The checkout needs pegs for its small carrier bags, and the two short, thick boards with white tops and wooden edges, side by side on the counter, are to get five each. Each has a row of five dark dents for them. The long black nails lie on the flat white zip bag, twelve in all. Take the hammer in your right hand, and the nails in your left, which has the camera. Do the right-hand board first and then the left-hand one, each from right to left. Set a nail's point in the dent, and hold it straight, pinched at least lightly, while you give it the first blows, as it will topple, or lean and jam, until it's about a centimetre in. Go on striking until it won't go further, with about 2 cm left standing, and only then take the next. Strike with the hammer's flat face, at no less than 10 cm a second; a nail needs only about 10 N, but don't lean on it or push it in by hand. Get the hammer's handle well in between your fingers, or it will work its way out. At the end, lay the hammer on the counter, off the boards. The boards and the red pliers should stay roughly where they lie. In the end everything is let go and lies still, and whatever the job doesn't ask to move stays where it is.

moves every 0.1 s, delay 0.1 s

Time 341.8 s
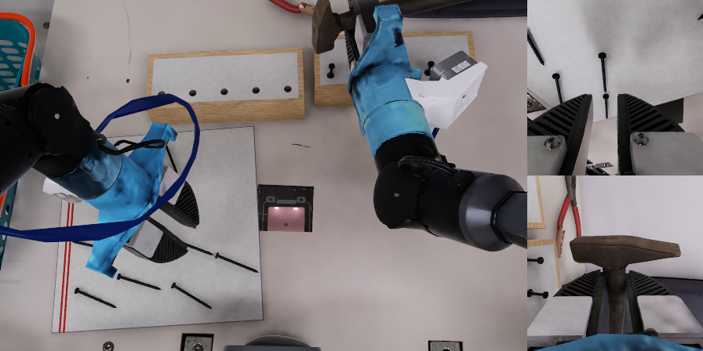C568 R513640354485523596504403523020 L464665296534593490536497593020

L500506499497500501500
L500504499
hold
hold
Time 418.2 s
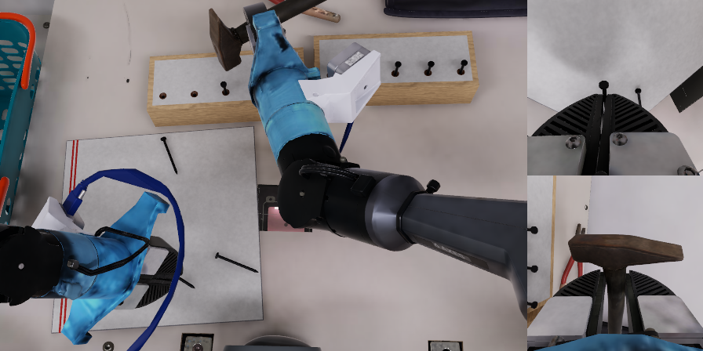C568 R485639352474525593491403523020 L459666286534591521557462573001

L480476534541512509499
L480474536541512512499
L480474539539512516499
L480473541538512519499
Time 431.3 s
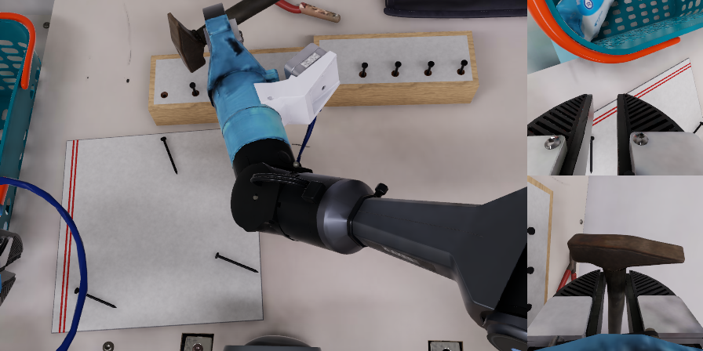C568 R475639351473522594489403519020 L415660288490589544531460586019

R520497500 L550489530496505479500
R524495500 L567491524493510478500
R526494500 L575494515491514480500
R524495500 L578498506486515483500
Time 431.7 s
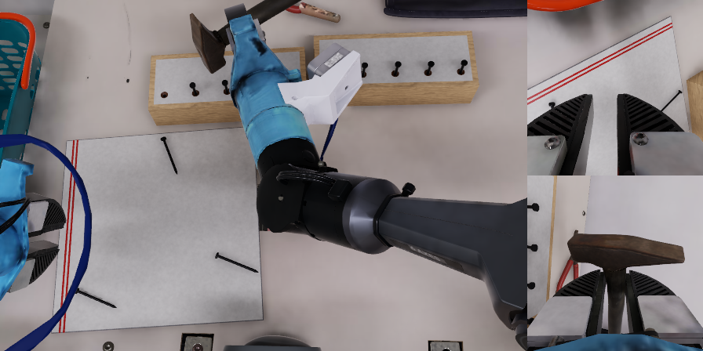C568 R481639351474522594488403520020 L431658295512592538531460586019

R522495499 L579501500483515485500
R517496499 L579504496479513489500
R512496499 L579507492477510491500
R506497500 L570512490475503495500
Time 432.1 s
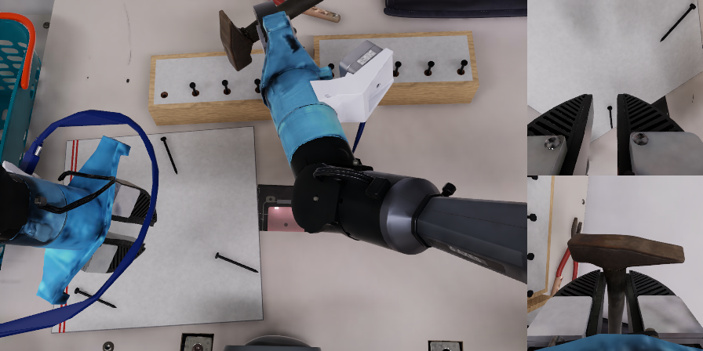C568 R488638351474522594488403520020 L456659295530594515543473586019

R503497500 L562516488474497497500
R501498499 L542514491479493499500
R501498499 L526512493484492500500
R501498500 L513507495491494500500
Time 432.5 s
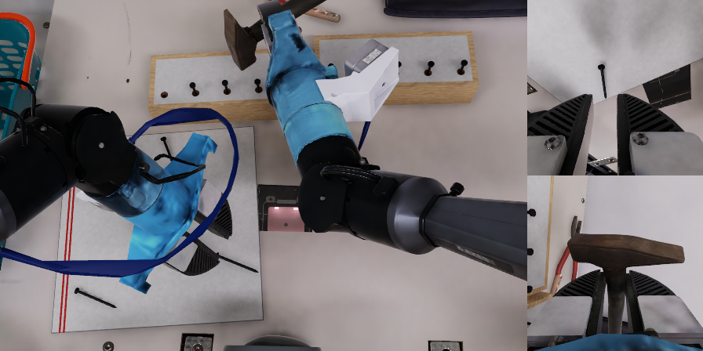C568 R489638351473522594489403520020 L474664292532594492541494591019

R501498500 L507503497495497500500
R501498500 L505500499497499499500
R501498500 L504500499
L504500499
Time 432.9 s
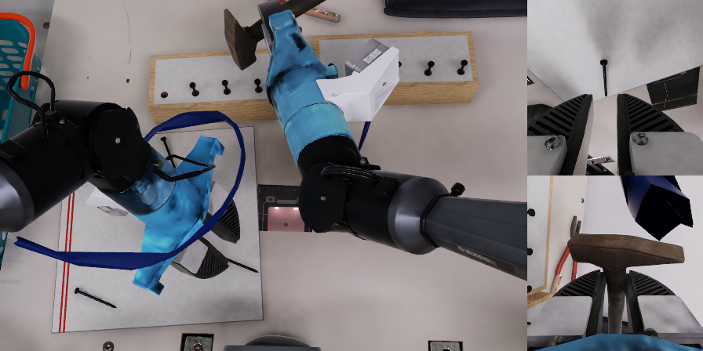C568 R489637351473522594489403520020 L476665291532594489537499593019

L503500499
L502500500
hold
hold
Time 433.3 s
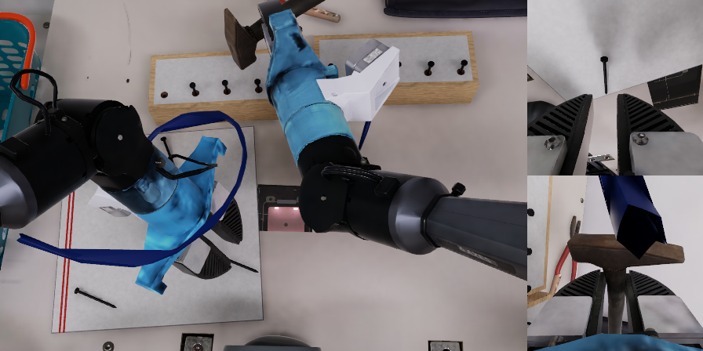C568 R489637351473522594489403520020 L477665291532594487537500593019

hold
hold
L500508500
L500515499
L500523499500500501495
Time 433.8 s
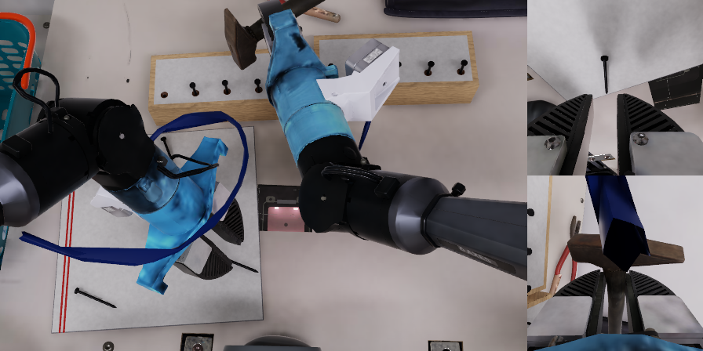C568 R489637351473522594489403520020 L477665290532594486537501593019

L499527499501500501495
L499524501501500501494
L500520500
L500514500
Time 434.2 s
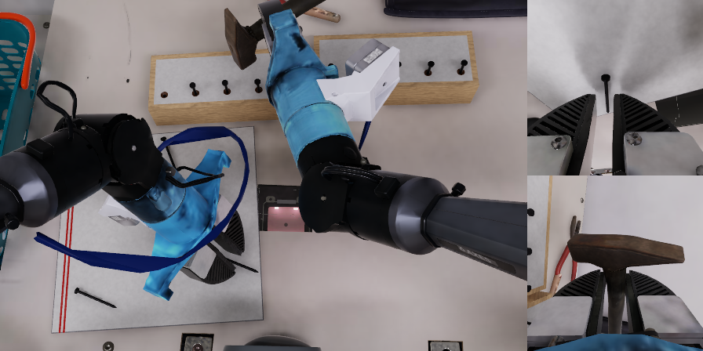C568 R489637351473522594489403520020 L477673290532594486537502593013

L500510499
L500506499
L499504499
L499504499
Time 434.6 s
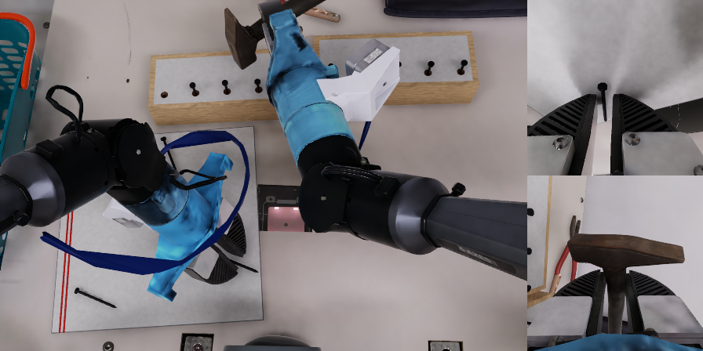C568 R489637351473522594489403520020 L477675290532594486537501593012

L499504499
L499503499
L499503498500500500488
L499503498500500500488
L499503500
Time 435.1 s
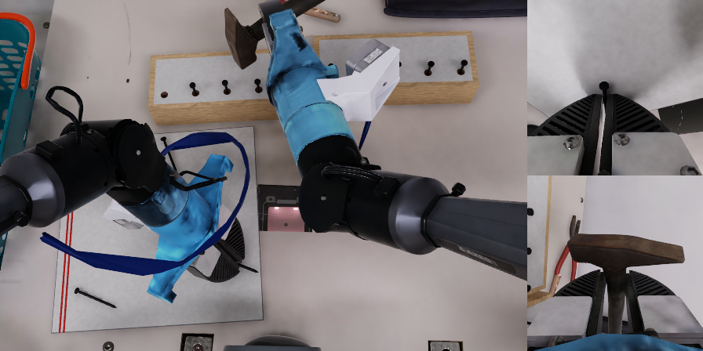C568 R489637351473522594489403520020 L477675290532593485538502593002

L498503501
L498503501
L498503501
L498503501
L498503501
R498498500 L497494503506500499499
R496496500500501501490 L495484505511500497499
R491495502 L487476514523505498499
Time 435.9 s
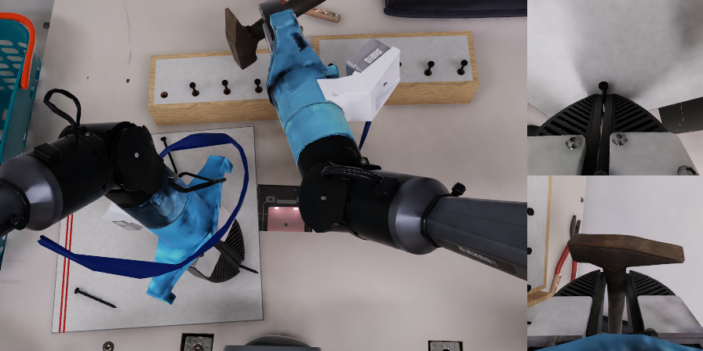C568 R489637351474522594489403520020 L477674290533594487537499593001

R485492503502501501490 L481471523533509499499
R480494504 L474472530539513503499
R478497504 L471473536542514506499
R478500504 L469474538542514509499
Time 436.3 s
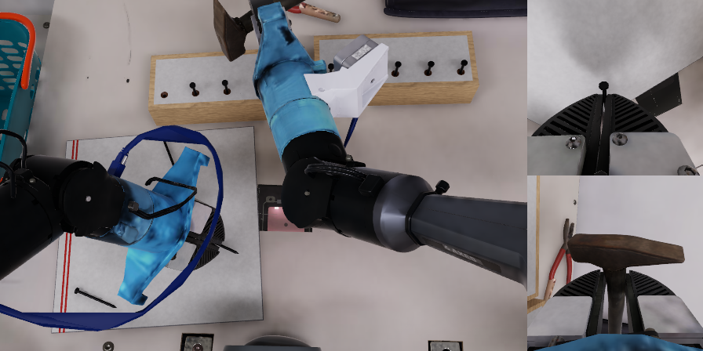C568 R486635352475520595492402519020 L471667296534593515545470584001

R478501504500499500490 L467474539542514511499
R478502504 L465475540541514514499
R478503503 L464474541540513516499
R478505503 L464474541539514520499
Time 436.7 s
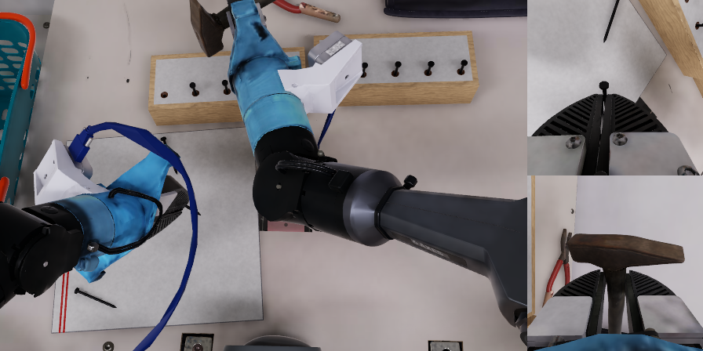C568 R480635354475520595493402518020 L460662307530582548562445556001

R478505503 L465474540538514522499
R480507503500500499490 L468474538535516525499
R482508503499500498490 L470474536533517527499
R487508502 L475474532531520528499
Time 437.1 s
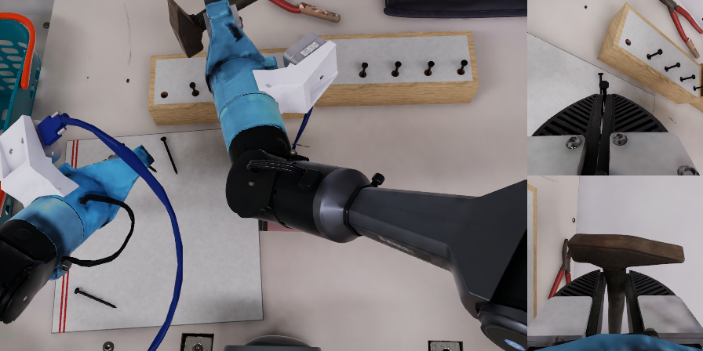C568 R474637355475520595492402519020 L448657319522565572582447523001

R491508501499500497490 L480477529529522529499
R494505500 L489482522525525529499
R495502500 L495485517523528529499
R495500500 L503488509520532525499
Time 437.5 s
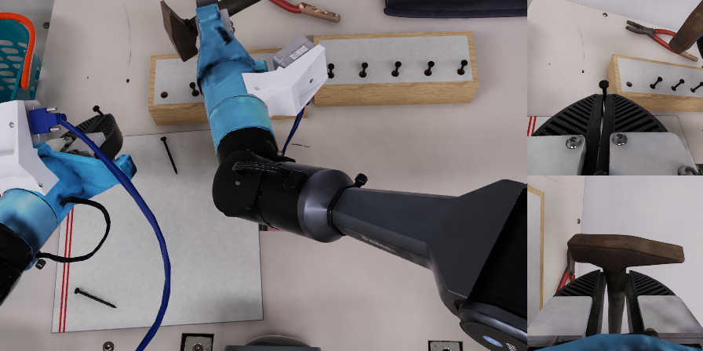C568 R472639355477522595491403520020 L441652328524548584596474488001

R495500500 L509491502517535521499
R495500500 L517496495513536514499
R495500500 L520498491510536509499
R495500500 L516500495506527503499
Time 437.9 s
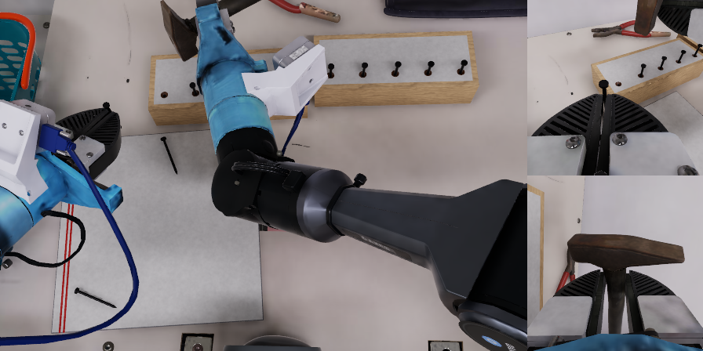C568 R472639355477522595491402520020 L443652328542542580589496455001

R496500500 L511502500503519500499
R497501499 L504500503501510499499
R498501499 L500497504502504500499
R498501499 L498495503
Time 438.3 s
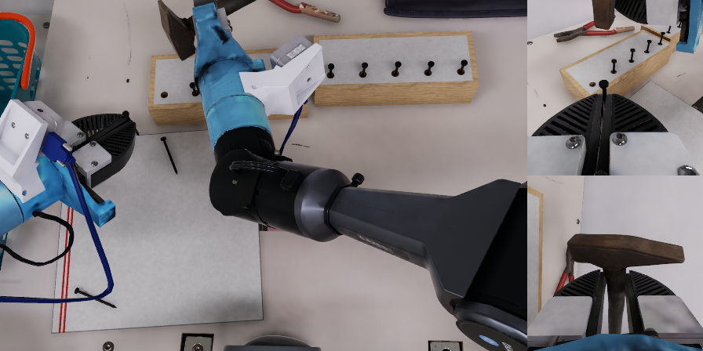C568 R472639355477522595490402520020 L448654327561540568575498434001

R498501499 L498495503
L498495503
L497495503
L497496503
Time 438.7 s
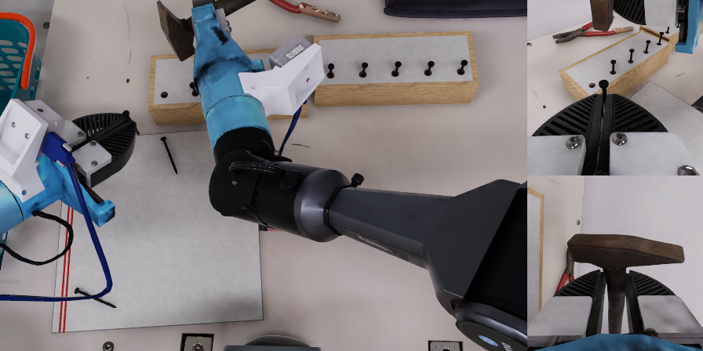C568 R471639355477522595490402520020 L448654327562540568575498433001

L498497502
hold
hold
hold
